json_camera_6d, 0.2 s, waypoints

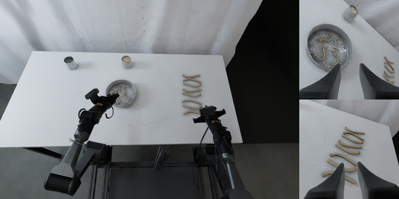R 300 49 908, -6 -52 85, 94 -32 -12, 23. L -206 -13 897, 21 -40 89, 79 -47 -40, 28. Camera 1021, 1 -47 -89
{"right": {"position": [0.300, 0.049, 0.908], "rotation": [-0.333, -0.791, -0.513, 0.941, -0.316, -0.124], "gripper": 0.023}, "left": {"position": [-0.206, -0.013, 0.897], "rotation": [-0.579, -0.785, -0.222, 0.789, -0.469, -0.398], "gripper": 0.028}}

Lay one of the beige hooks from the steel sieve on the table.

{"right": {"position": [0.310, 0.022, 0.927], "rotation": [-0.514, -0.777, -0.363, 0.857, -0.481, -0.184], "gripper": 0.022}, "left": {"position": [-0.189, -0.036, 0.931], "rotation": [-0.692, -0.721, 0.015, 0.696, -0.673, -0.250], "gripper": 0.027}}
